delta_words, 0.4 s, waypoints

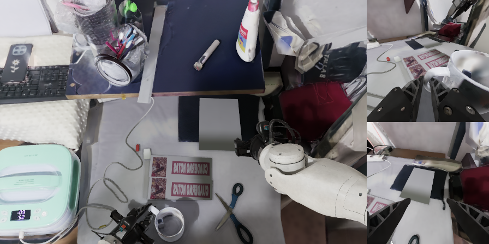R 204 890 400, -14 74 66, 98 -1 21, 82. L -101 995 215, 54 45 71, 80 -1 -60, 10. Camera 1051, 0 89 46, 100 0 0

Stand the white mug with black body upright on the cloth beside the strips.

R right 0 tipaway 0 open 1 L left 1 down 4 away 1 tipaway 0 open 18
